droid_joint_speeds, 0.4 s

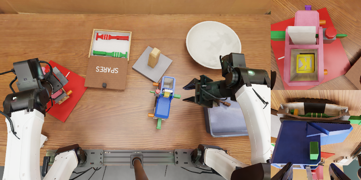R joints -6 77 63 -73 -36 94, 237 -176 188, 10 58 -81, -99 17 -1, 44. L joints 14 64 54 -46 -11 -25, 276 348 198, 48 31 -82, 64 -77 8, 94. Camera 55 23 816, 30 -1 -95, 0 -100 1

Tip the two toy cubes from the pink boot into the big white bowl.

[0.00, 0.00, 0.00, 0.00, 0.00, 0.00, 0.55, 0.00, -0.02, -0.01, 0.01, -0.01, 0.01, 0.02]
